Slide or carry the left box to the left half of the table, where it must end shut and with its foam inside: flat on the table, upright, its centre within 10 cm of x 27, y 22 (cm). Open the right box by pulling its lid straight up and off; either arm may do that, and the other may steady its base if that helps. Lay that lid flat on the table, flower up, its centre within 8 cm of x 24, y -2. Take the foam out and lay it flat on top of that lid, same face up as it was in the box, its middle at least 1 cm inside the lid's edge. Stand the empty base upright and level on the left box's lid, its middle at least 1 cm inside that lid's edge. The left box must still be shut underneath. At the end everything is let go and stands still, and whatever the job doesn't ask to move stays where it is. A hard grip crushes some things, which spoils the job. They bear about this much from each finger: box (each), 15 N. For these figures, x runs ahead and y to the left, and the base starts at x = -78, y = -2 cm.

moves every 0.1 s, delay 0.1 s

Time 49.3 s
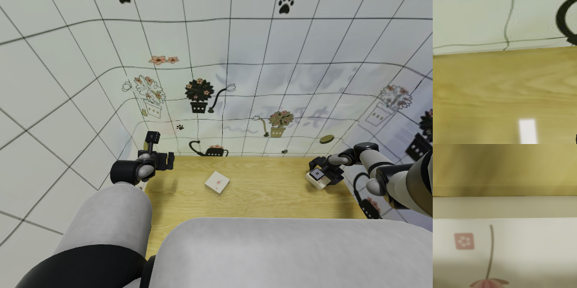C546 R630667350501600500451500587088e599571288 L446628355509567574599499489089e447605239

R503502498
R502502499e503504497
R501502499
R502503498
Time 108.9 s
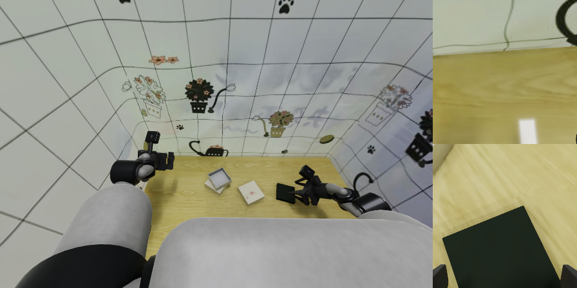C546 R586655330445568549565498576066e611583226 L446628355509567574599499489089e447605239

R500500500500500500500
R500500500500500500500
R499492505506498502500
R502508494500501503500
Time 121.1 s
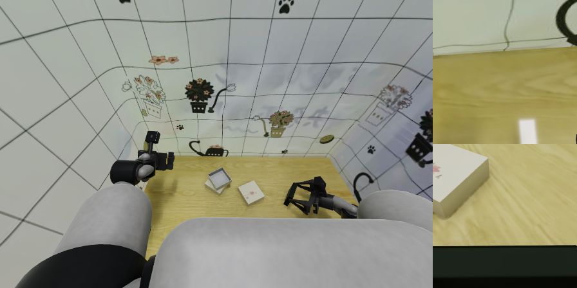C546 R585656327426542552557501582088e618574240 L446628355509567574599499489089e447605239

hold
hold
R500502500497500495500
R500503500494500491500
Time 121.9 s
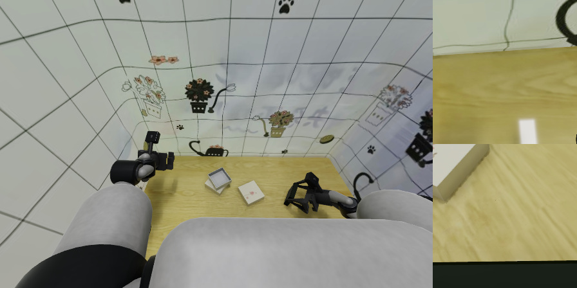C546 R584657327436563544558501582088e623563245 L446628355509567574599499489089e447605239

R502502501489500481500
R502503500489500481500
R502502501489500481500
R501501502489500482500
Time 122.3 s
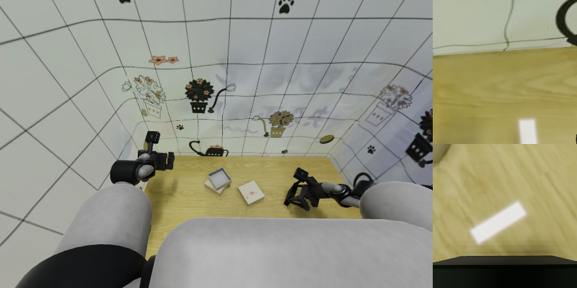C546 R586658326456584530558501582088e624557250 L446628355509567574599499489089e447605239

R496500503489500483500
R495500502488500484500
R493499504489500484500
R495498506490500484500
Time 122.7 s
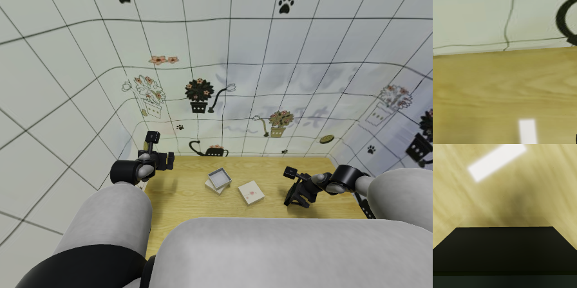C546 R587659325481597513558500582088e621563253 L446628355509567574599499489089e447605239

R494497507490500484500
R498498508490500483500
R498497509490500483500
R497495510491500483500
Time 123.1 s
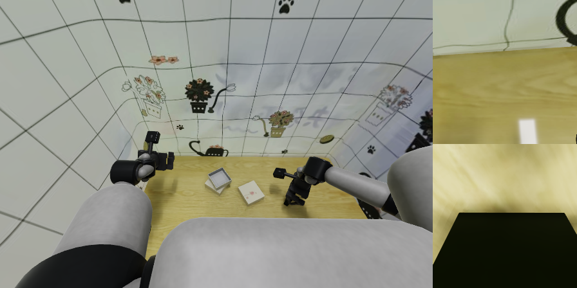C546 R587660324505600495557501582088e614568264 L446628355509567574599499489089e447605239

R498495510491500483500
R497496509491500483500
R497496509493500487500
R495496509495500491500
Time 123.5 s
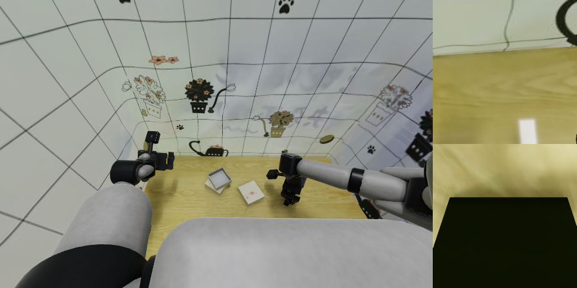C546 R587660325528594479557501582088e605567280 L446628355509567574599499489089e447605239

R498497507498500494478
R498498504500500498478
R499500500500500500488
hold
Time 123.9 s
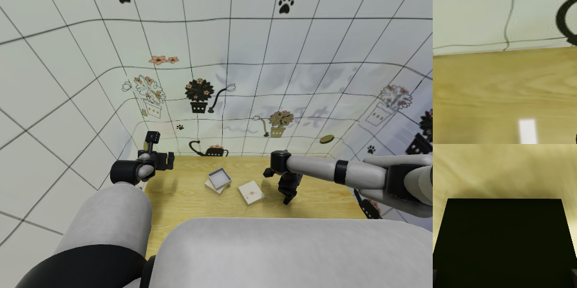C546 R586659327534591477557500582069e600565286 L446628355509567574599499489089e447605239

R501501498
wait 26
R500495501502500502500
R499488500504500505500
R501487500506501506500
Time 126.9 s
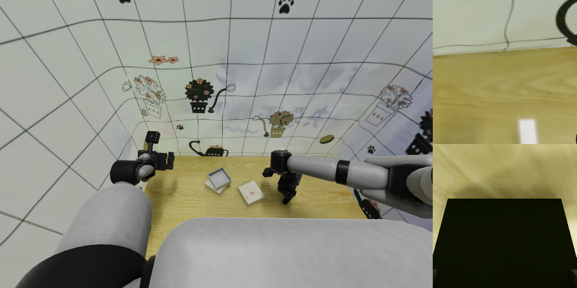C546 R584657327531593478556501583069e601565284 L446628355509567574599499489089e447605239

R502492498506501506500
R496497495508500511500
R492497496510500516500
R491499495512500518500
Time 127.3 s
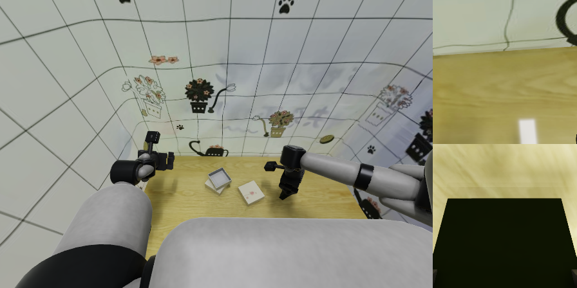C546 R581651329516598490558499582069e609565275 L446628355509567574599499489089e447605239

R489502491512499519500
R484506488511498520500e517512455
R483509488511499519500e513507459
R482509492512500519500
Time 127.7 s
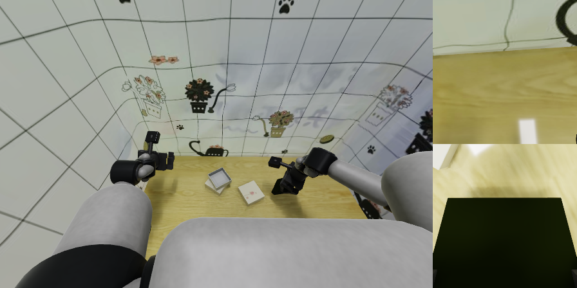C546 R575648330487599510557499582069e617571257 L446628355509567574599499489089e447605239

R480510493512499520500
R478513491512499520500
R477514492512499520500
R475513494512500521500e497509478
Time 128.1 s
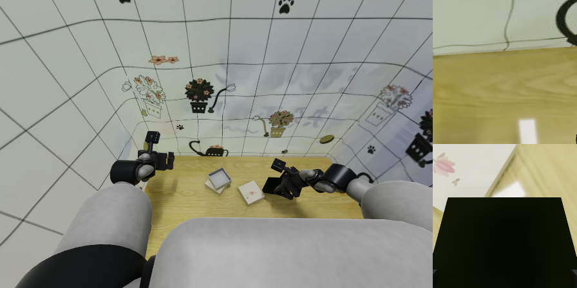C546 R565649330460587528555499583069e618574244 L446628355509567574599499489089e447605239

R476514497512501521500e493513481
R476514500512501520500
R472513501513501520500
R473512501512500520500
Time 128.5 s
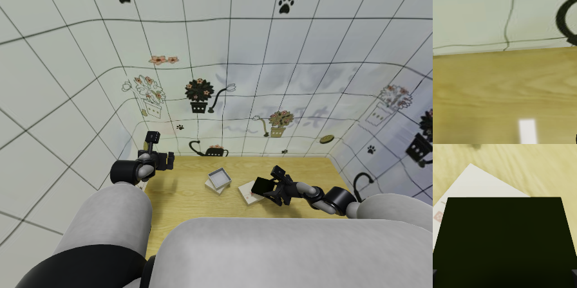C546 R554653330437565542554499584069e614580236 L446628355509567574599499489089e447605239

R478510501512500519500
R485509503509501513500
R488508502505501508500
R492510502502500504500
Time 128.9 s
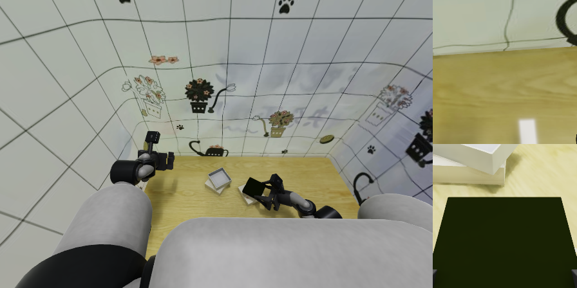C546 R546657329424544549554500584069e605591232 L446628355509567574599499489089e447605239

R496512503
R498511503
R499509501
R501506501
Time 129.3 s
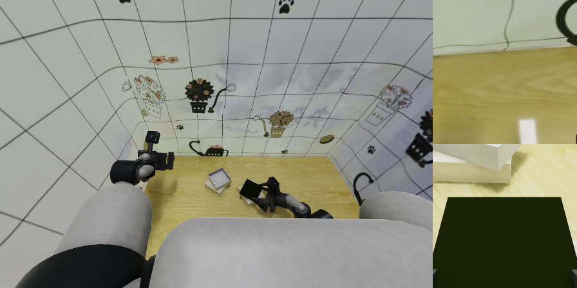C546 R544661330423542549554501584069e602594232 L446628355509567574599499489089e447605239

R500503501
hold
hold
hold
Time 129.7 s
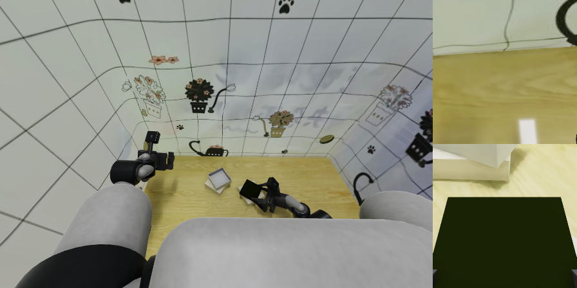C546 R544662330424542549554501584069e601595233 L446628355509567574599499489089e447605239

hold
hold
hold
hold
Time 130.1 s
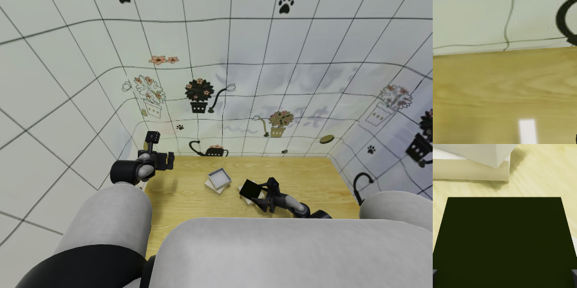C546 R544662330423541549554500584069e601595233 L446628355509567574599499489089e447605239

R501501500500501500521
R501501500500501500521
R500501500500500500513
hold
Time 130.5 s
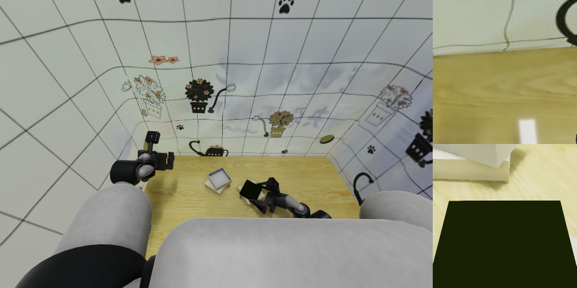C546 R544662330423541549554500584087e601595233 L446628355509567574599499489089e447605239

hold
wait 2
R504493498
R507485497
R511481494
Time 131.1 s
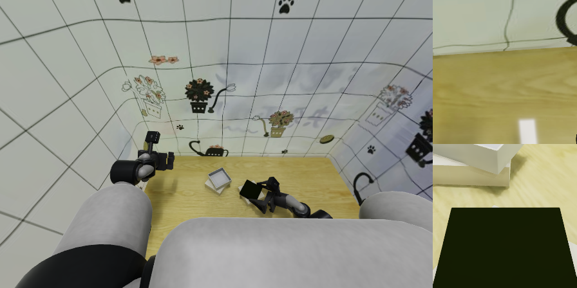C546 R544659330423540549554500584088e602594232 L446628355509567574599499489089e447605239

R515485491
R520485484
R525484480
R522489481
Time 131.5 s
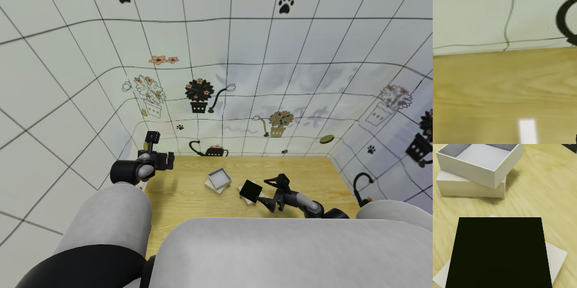C546 R551650327423540550555499584088e609587229 L446628355509567574599499489089e447605239

R514494483
R506499489e512484503
R501501495e508491506
R500502498
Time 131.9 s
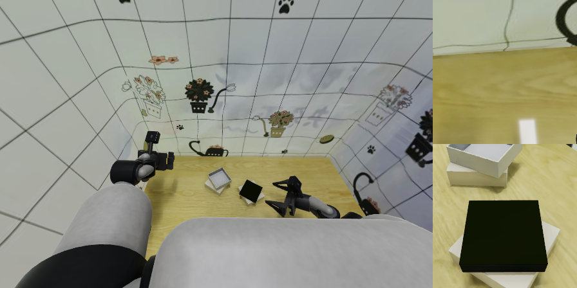C546 R556647322423541549554500584088e615579227 L446628355509567574599499489089e447605239

hold
hold
hold
hold
hold
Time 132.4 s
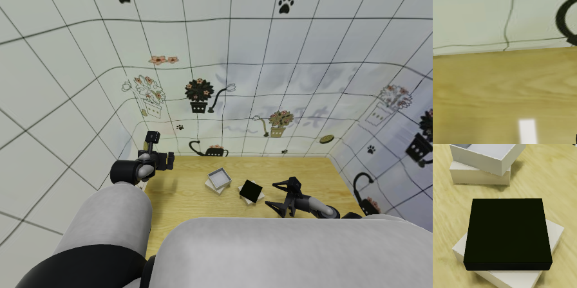C546 R556647322423541549554501584088e615578228 L446628355509567574599499489089e447605239

hold
hold
hold
hold
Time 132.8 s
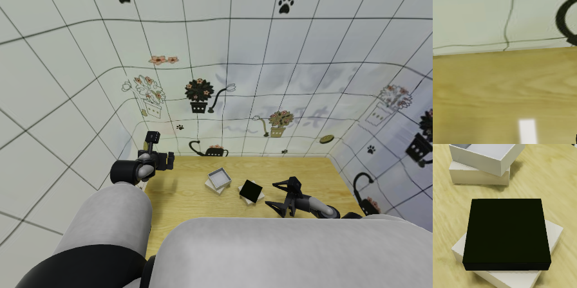C546 R556647322423541549554501584088e615578228 L446628355509567574599499489089e447605239

hold
hold
hold
hold
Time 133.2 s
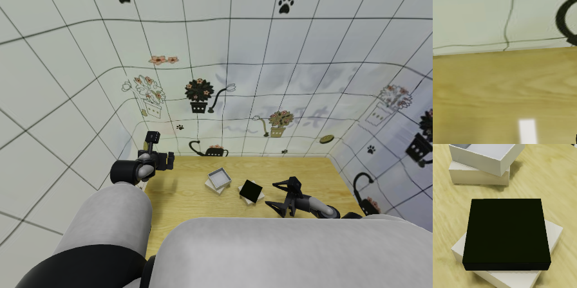C546 R556647322423541549554501584088e615578228 L446628355509567574599499489089e447605239

done
